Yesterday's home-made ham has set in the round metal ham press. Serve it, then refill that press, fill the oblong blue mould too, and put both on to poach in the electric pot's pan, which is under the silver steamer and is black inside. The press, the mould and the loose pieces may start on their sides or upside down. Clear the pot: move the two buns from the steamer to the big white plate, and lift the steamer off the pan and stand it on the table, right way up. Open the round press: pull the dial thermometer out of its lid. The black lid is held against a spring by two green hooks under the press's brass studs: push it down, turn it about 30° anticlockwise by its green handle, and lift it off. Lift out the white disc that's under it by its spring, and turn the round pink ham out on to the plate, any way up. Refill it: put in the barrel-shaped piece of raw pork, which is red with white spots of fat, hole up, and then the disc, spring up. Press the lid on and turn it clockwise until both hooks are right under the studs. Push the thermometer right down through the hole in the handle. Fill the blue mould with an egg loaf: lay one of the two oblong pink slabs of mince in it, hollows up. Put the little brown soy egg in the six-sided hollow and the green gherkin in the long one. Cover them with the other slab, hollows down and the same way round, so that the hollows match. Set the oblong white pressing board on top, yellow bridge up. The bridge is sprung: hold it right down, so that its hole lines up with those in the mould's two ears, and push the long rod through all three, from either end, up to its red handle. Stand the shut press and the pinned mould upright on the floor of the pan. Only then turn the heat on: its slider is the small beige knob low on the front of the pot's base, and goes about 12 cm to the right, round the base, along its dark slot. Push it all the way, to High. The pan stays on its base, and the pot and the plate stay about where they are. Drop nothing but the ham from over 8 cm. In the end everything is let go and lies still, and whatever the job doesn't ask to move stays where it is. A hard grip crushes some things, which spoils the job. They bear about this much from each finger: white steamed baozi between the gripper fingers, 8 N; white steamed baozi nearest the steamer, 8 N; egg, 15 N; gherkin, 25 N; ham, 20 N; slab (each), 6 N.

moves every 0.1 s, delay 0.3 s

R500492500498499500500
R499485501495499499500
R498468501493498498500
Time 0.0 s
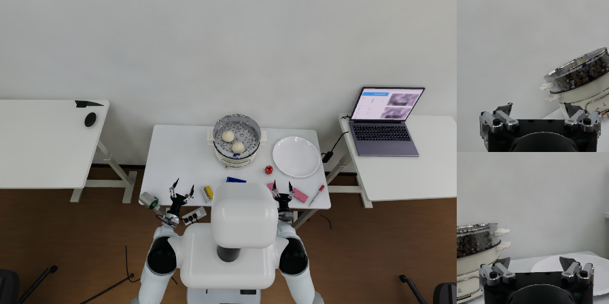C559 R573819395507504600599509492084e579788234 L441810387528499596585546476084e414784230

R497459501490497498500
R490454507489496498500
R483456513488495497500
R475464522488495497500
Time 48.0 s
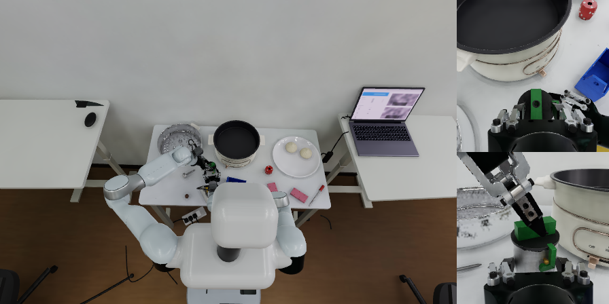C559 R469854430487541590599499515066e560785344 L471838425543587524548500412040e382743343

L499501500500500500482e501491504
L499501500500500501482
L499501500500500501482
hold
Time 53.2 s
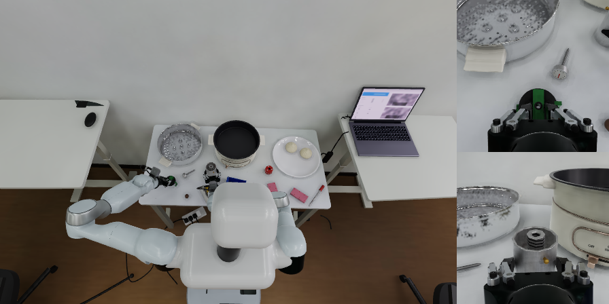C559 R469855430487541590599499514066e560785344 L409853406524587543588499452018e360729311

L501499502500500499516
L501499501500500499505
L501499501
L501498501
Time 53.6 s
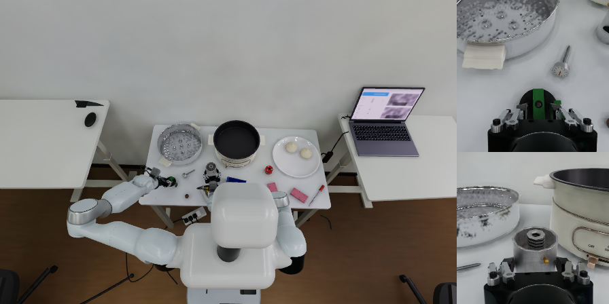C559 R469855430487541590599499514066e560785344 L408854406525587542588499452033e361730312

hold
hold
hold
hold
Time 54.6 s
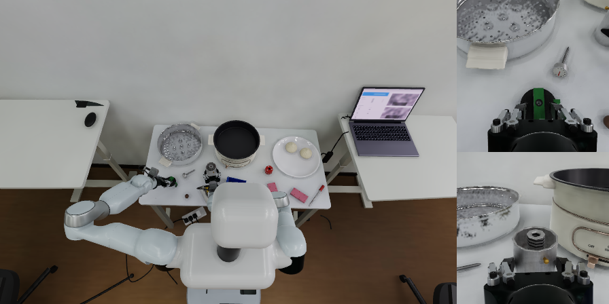C559 R469855430487541590599499514066e560785344 L407850404525587542587498451036e360728310

L561481527498524506500
L556483526497523506500
L554483526497523506500
L552484526497523507500
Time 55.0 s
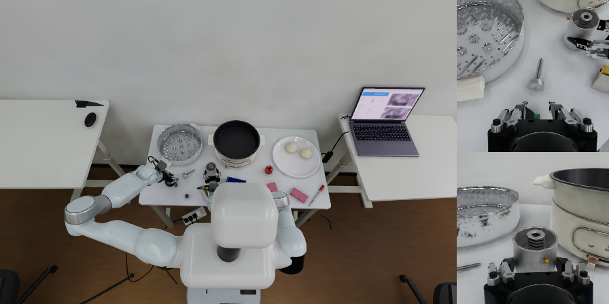C559 R469855430487541590599499514066e560785344 L422840407529590532573501432036e362726316

L552485526497522507500
L552485527497522507500
L547488525498520506500
L543491524498519506500
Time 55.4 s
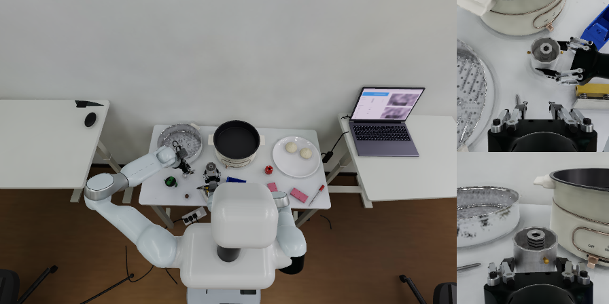C559 R469855430487541590599499514066e560785344 L446834416530594516545501411036e375723338

L523503515499510504500e536492526
L508511510
L495512502
L500505500
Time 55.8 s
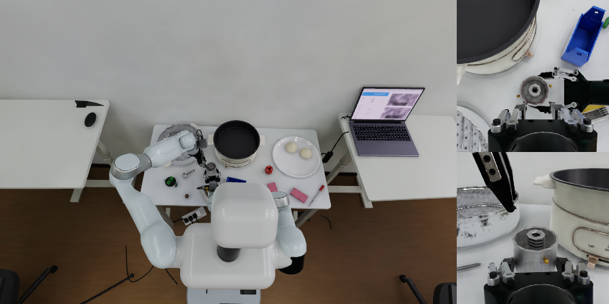C559 R469855430487541590599499514066e560785344 L468829424526597504516500401036e394718357

hold
hold
hold
hold
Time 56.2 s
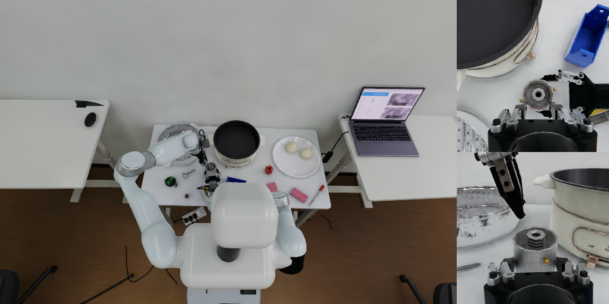C559 R469855430487541590599499514066e560785344 L467832425524597505517500402036e398718359

L505509500
L509518500
L511526498
L509528500
L506523500e514508508
L504518500e512503506
L499509502500500501464
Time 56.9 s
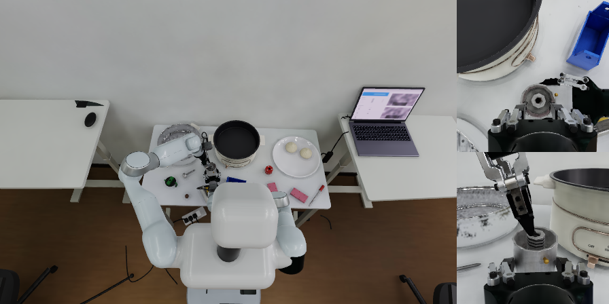C559 R469855430487541590599499514066e560785344 L470840425524597505517501401036e401722361

L498504501500500500464
L499501500500500500474
L499501499500500501474
L499501499500500501474
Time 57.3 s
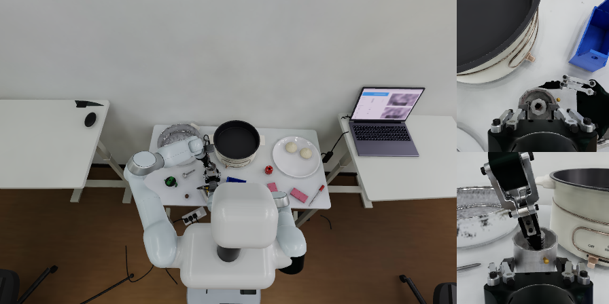C559 R469855430487541590599499514066e560785344 L472845425525597505517500401026e405724363

L499501499
L499501499
hold
hold
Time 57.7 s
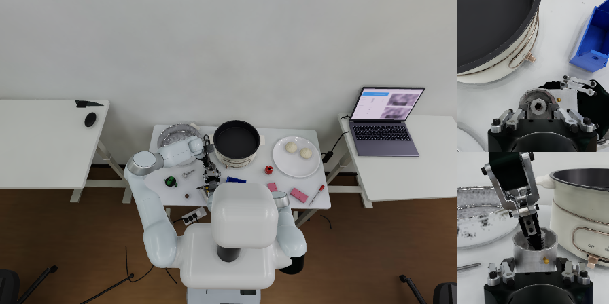C559 R469855430487541590599499514066e560785344 L472845426524597505517501402026e405724363

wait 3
L500492500
L500484500
L500468501
L501456501
L492452494
L484453488500499499490
L466471475e467469472
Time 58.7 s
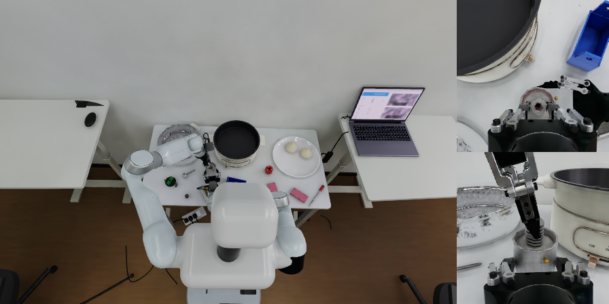C559 R469855429487541590599499515066e560785344 L471838425523597504517500401026e402719361

L455486466501499499490e460475465
L446498458
L450499458500499499490
L455509462500498499490
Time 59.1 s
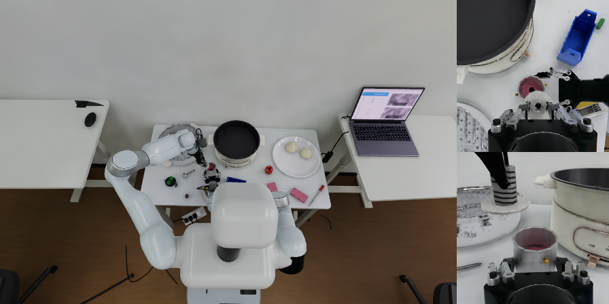C559 R469855429487541590599499515066e560785344 L460823418524597505519501402026e392708353

L457520465
L473541475499499499490
L487556487500498499490
L496557493
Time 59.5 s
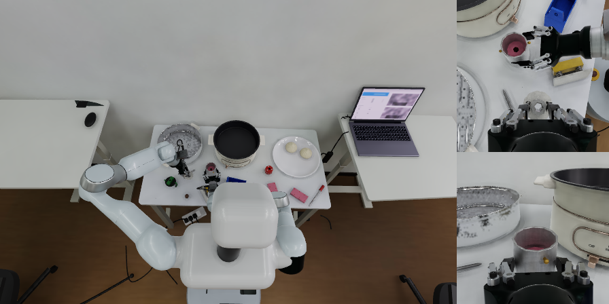C559 R469855429487541590599499515066e560785344 L438826403523597506521501402026e376706338

L497551496499498499490
L500537501
L500529501
L501515503
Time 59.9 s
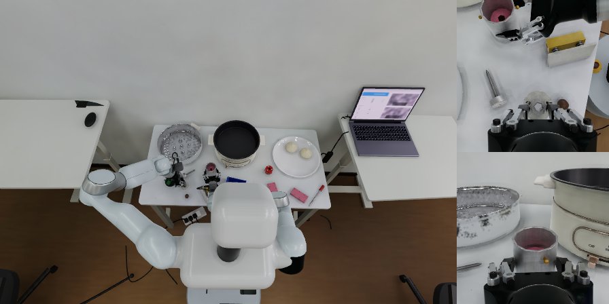C559 R469855429487541590599499515066e560785344 L432847397524597506523501403026e374715337

L501505503
L502499504500500500514
L503498503500500500510
L502498503501500499508e498503498
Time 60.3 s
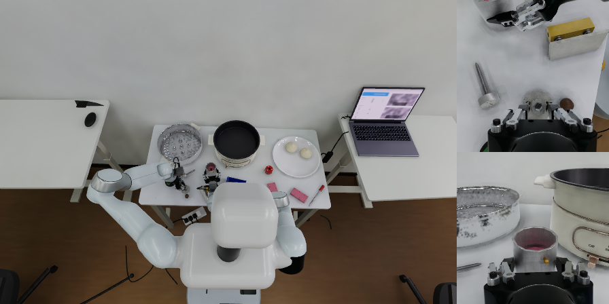C559 R469855429487541590599499515066e560785344 L432858396523597506524500403026e377720341

L501498503e497503497
hold
hold
hold
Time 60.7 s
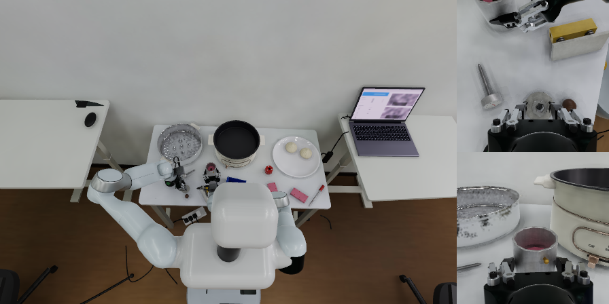C559 R469855429487541590599499515066e560785344 L432857397523597506524501403035e377721341

hold
hold
hold
hold
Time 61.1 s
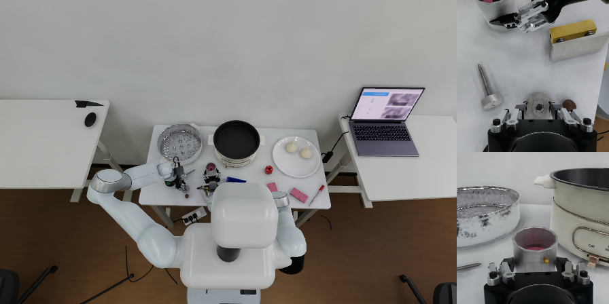C559 R469855429487541590599499515066e560785344 L432857397524597506524501403035e376721340

R500492499 L498492499
R500483499 L496484499
R498464500500500499490 L492470499
R497449501500500498490 L491460497
R497433503501499495490e513488509 L494447493
R500427503502500492490e510489507 L499439488
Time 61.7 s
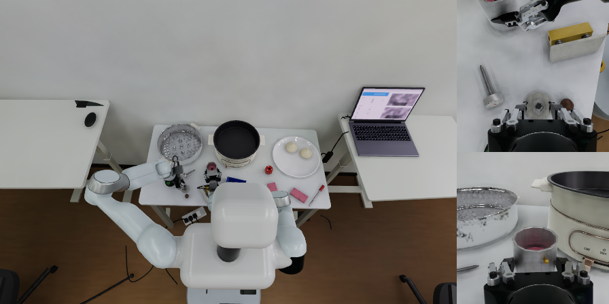C559 R471851429489542590599497513066e562784345 L431853397524597506523500403035e374718338

R511429503502501491490 L502438487
R517433503501500490490 L503442487
R538448509501500489490 L502459491
R553464513502501489490e539491493 L502473495
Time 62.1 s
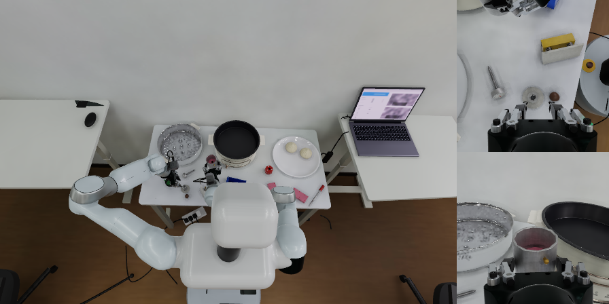C559 R473827430495543590598485512066e567778348 L428831393524597506524500403035e368710326

R568484514502502488490e546497483 L500488497
R570498511500502490490 L499496500
R571503510499502489490
R572498513501502489490
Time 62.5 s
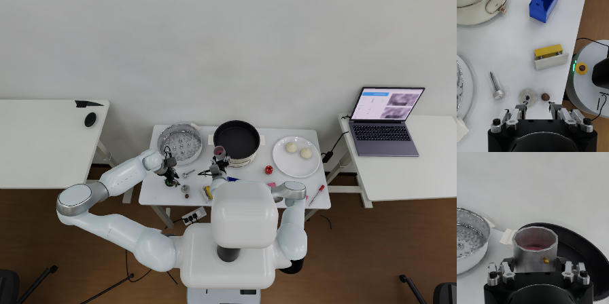C559 R492809434504542591594466511066e580770349 L429816389524597507523501403035e364705317

R571497513501501489490e544483480 Le504491504
R573497512501502488490e542482478 Le504489505
R573498511500503489490
R571499512500502489490
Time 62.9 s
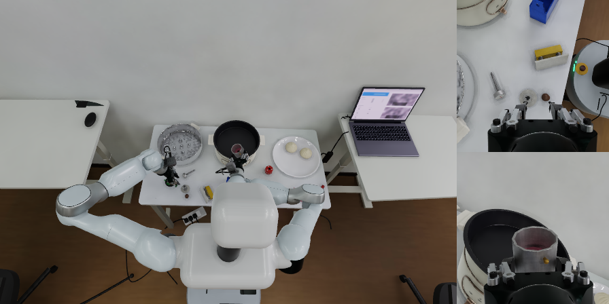C559 R516811437511541590588454510066e595765344 L429816389524597506524500403035e364705317

R572496513501501489490
R574497513501502488490 Le505489505
R576497513501503488490 Le506487506
R573497513501502488490
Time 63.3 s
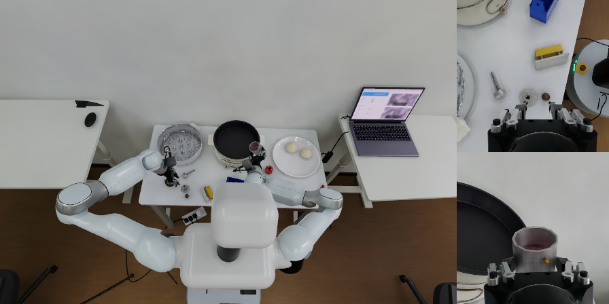C559 R543811442518539590580441509066e610758335 L429816389524597506524501403035e365703317

R573497512501502488490
R574497512501503489490
R574496512501503489490 Le506488505
R573496512501502488490 Le507487506
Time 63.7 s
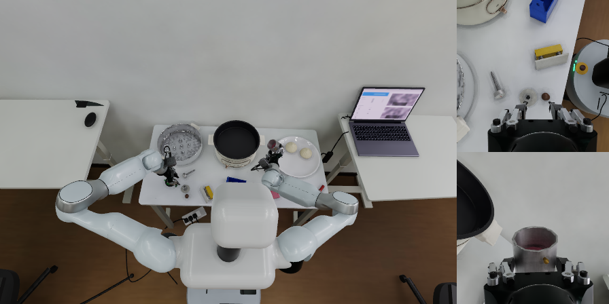C559 R575811447527534590568427508066e620748327 L429816389524597506524501403035e366700319

R572500512501502488490
R572503512501503488490
R560523510500502487490
R547540508500502486490 Le507489506
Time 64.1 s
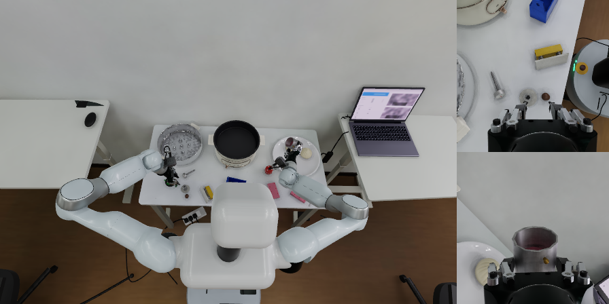C559 R600812451533530590557418506066e625744322 L429816389524597506523501403035e367697319

R523557503495499481490 Le508487506
R505562501492496475490e474535521
R495545501488493470490e478523519
R494531499484493468490
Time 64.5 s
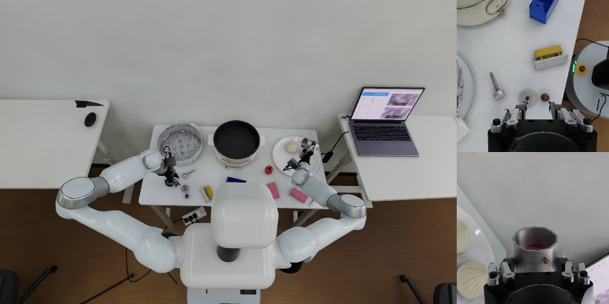C559 R625824455542521588535406506066e622747324 L429816389524597506523501403035e368696320

R495515502484492468490 Le507490505
R495507505486491468490 Le508488506
R495507505486492469490
R495508505486492470490
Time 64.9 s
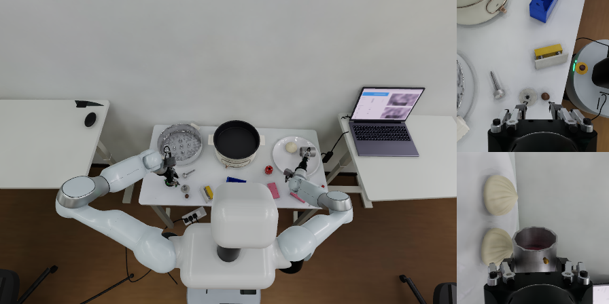C559 R626839453543521588494404526066e615752332 L429816389524597506524500403035e369694320

R493499511486490466490e414462579
R494489517487488463490e404475569
R492485520491489470490e421488547 Le507490505
R485486520495490480490e445497526 Le507490506
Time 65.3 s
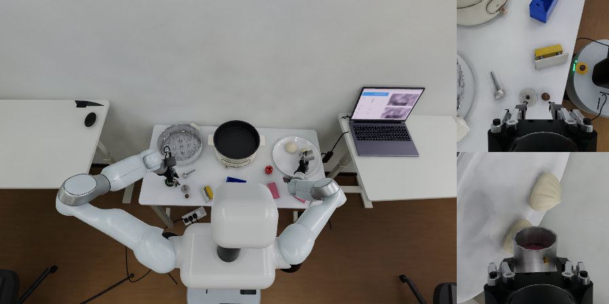C559 R627848449544525586456422545066e600745349 L429816389524597506524500403035e371692322

R484493514498494492490
R492500504
hold
hold
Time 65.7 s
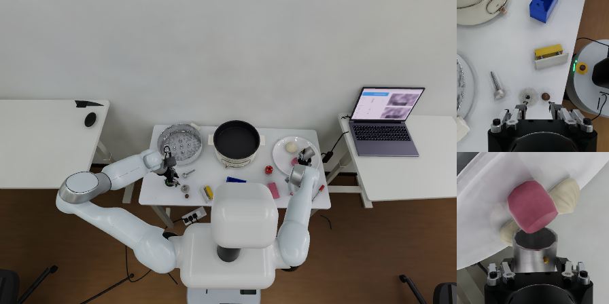C559 R627845453542521588433442546066e581741363 L429816389524597506524501403035e372690322

hold
hold
hold
hold
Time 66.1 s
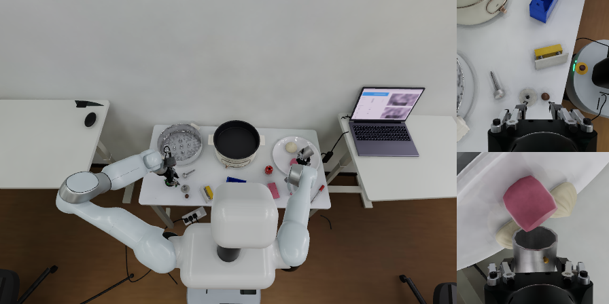C559 R626845454541521589432443546066e579741364 L429816389524597506524501403035e372690323

R500491500
R500482500
R499466501501501502490
R499455501501501504490
R497449501502502509490
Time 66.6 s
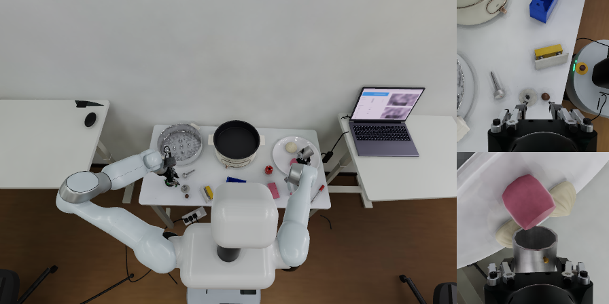C559 R626843454542522588432443546066e579738364 L429816389524597506524501403035e372689323

R496447501502503513490
R487452499503504515490
R478456498503504516490e502448491
R464471496503504518490e497459493
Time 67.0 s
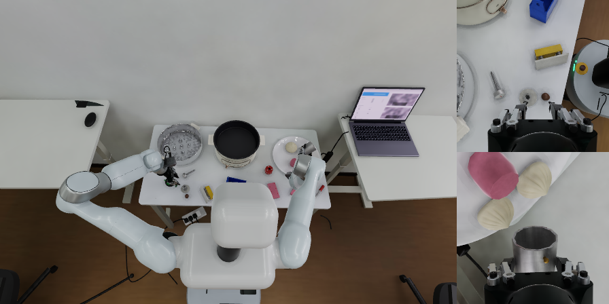C559 R624826453541526587441435547066e582718364 L429816389524597506524501403035e372689323

R457479496503503516490
R451491495502502516490
R452496493502502515490
R452498492502502514490e486488502
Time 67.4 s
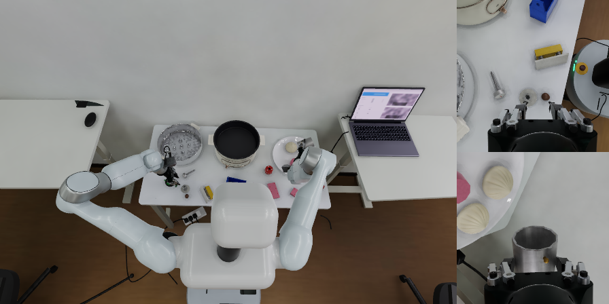C559 R614814451540532586459422548066e583702361 L429816389524597506524501403035e372689323

R453499492501503514490e482489504
R449498494501501513490
R448498495502501514490
R451500492502502514490
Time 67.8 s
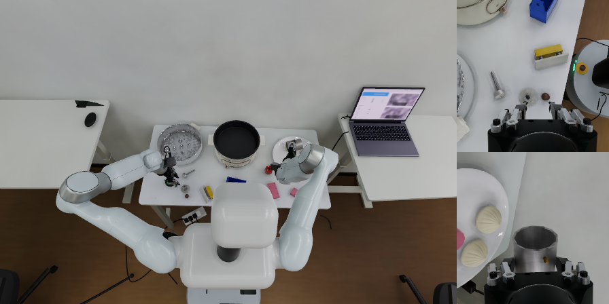C559 R596813448537538585479414547066e582697360 L429816389524597506524501403035e372689323

R452500492502502515490e491498503
R452501491501503515490e490499503
R450499492501502513490
R448499493502501514490
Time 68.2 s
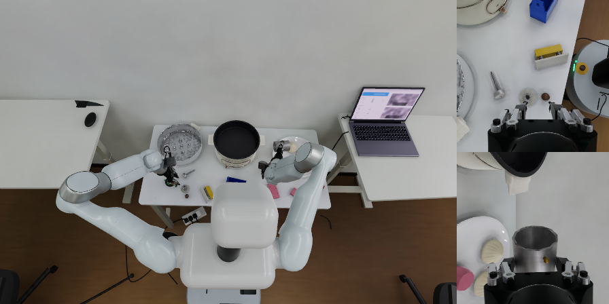C559 R576812446532542585499411545066e579695361 L429816389524597506524501403035e372689323

R451503491501502514490
R452504490501502514490
R451502491501502514490
R451503490501502514490
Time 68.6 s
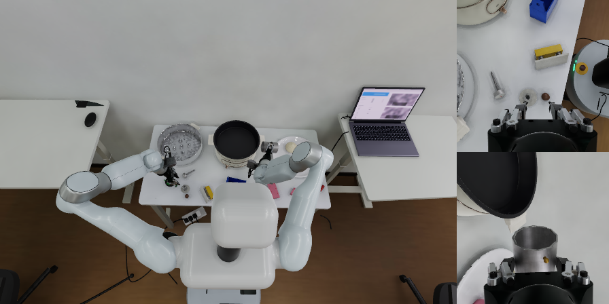C559 R557811443527546585518411542066e577696362 L429816389524597506524501403035e372689323

R450502490501502515490e502521505
R451504489501502515490e504525505
R454504489501503515490
R454505489500503514490
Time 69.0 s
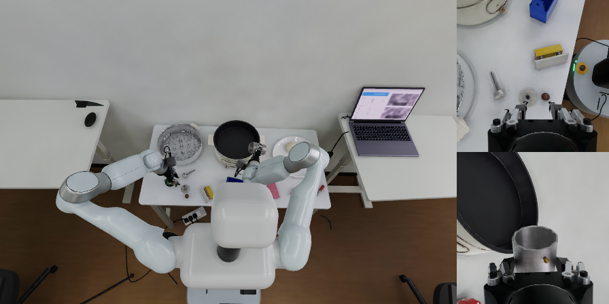C559 R538811441521548585537416539066e575700364 L429816389524597506524501403035e372689323

R451503490501502514490
R451502491501502514490e495532506
R452503490501503514490e495536505
R454505490501503515490
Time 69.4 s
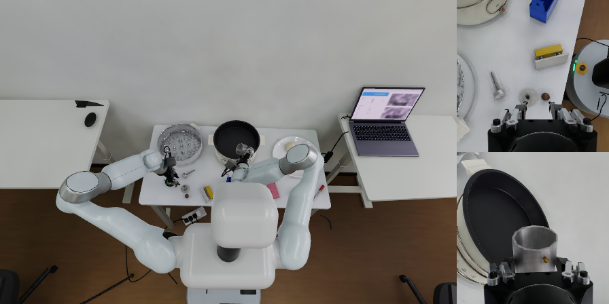C559 R519811437514550585556425535066e574709366 L429816389524597506524501403035e372689323

R452505490500503514490
R451504490500503514490
R450503490501502515490e484537502
R453511489501502516490e487545499
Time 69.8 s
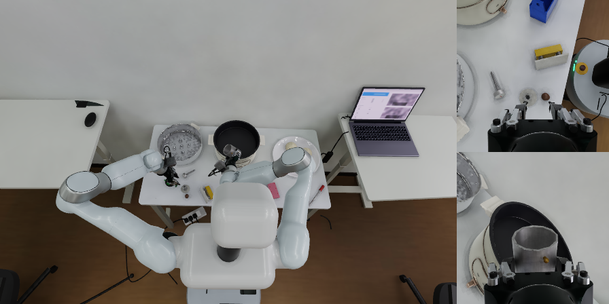C559 R500811435508550586571437530066e570720368 L429816389524597506524501403035e372689323

R457520489501504518490
R465531490501504517490
R469539491501503517490
R481547493500503516490e499560483
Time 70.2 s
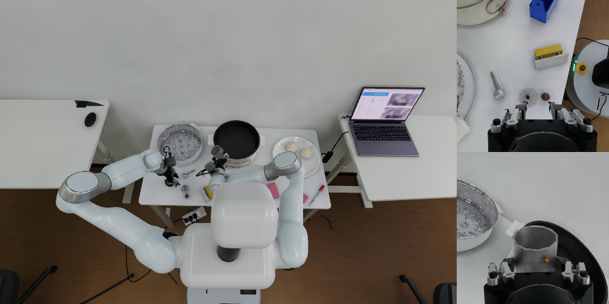C559 R482812432500549587585454525066e564733369 L429816389524597506524501403035e372689323

R490551494500503515490e505563478
R500557494498505515490
R502556495499504513490
R499550496500504512490e501549472
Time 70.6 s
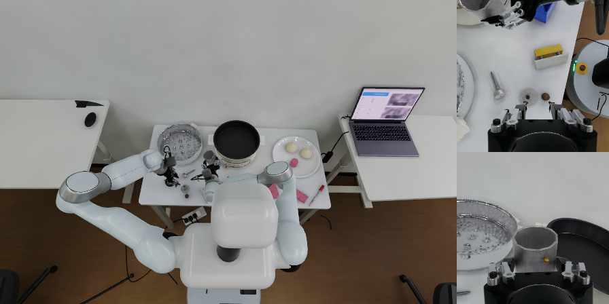C559 R470826431491544590596479520066e559753364 L429816389524597506524501403035e372689323

R499550495500503511490e499550468
R502547493499503507490
R504541495
R498520497
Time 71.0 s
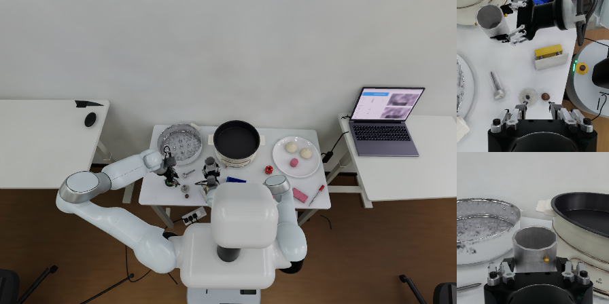C559 R469842431487541591599495516066e559769357 L429816389524597506524501403035e372689323

R497507497e500509492
R498501498e503506494
R501502498
R502502499
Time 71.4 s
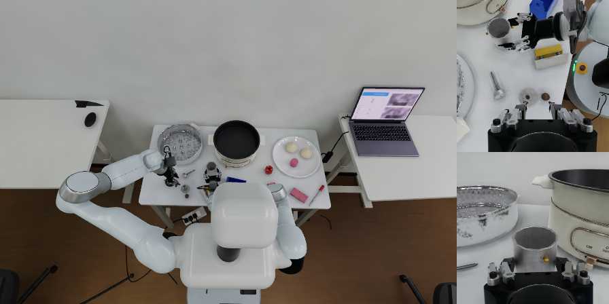C559 R470854430488541590599498514066e557778351 L429816389524597506524501403035e372689323

hold
hold
hold
hold
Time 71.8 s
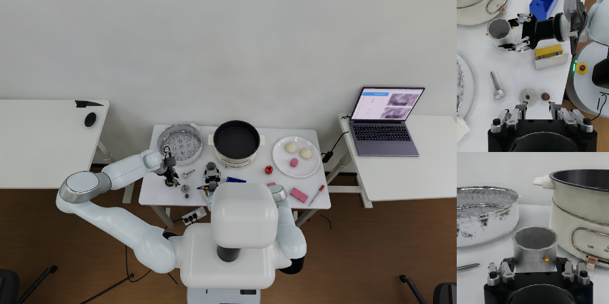C559 R470855430488541590599498514066e557779350 L429816389524597506524501403035e372689323

R500500500500500501518
R500500500500500501518
R500500499500500500516
R500501499499500500505
R499501499
hold
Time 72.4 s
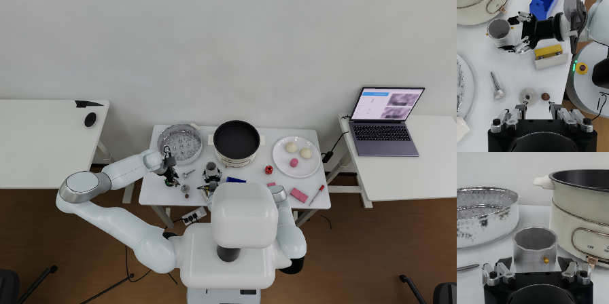C559 R470854430488541591599499514080e558779349 L429816389524597506524501403035e372689323

hold
R501496492
R502493484
R504486472
R507481464e522507490
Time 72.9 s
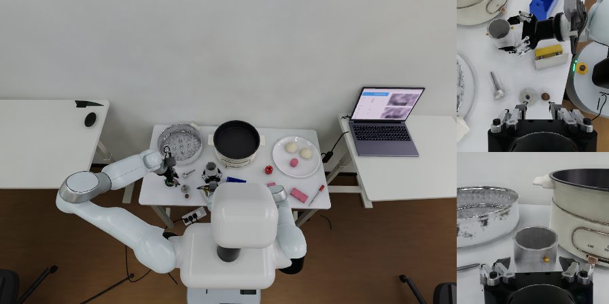C559 R470854429488541590599499514083e558780349 L429816389524597506524501403035e372689323

R506466470497499500489e529502492
R510457477494500500489
R520445493492500500492
R531442503491500499500e545475504
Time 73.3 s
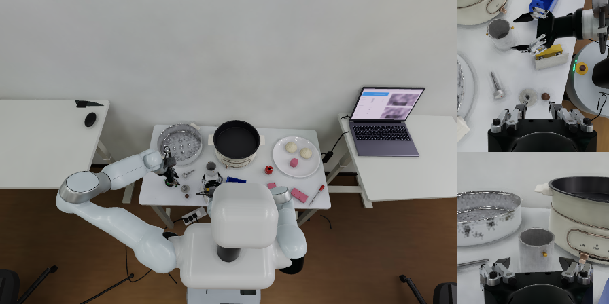C559 R471847418487542590599498515081e564779348 L429816389524597506524501403035e372689323

R552456512492500499500e558476492
R567479511491501499500
R579494512491502497500
R579495513492501498500
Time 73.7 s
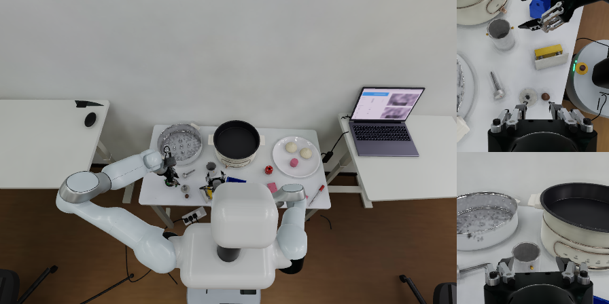C559 R480827413485555582598500518072e583771347 L429816389524597506524501403035e372689323

R580496512493502497500e559473464
R581496512493502497500e553474460
R579499509492502498500
R582499509492503497500
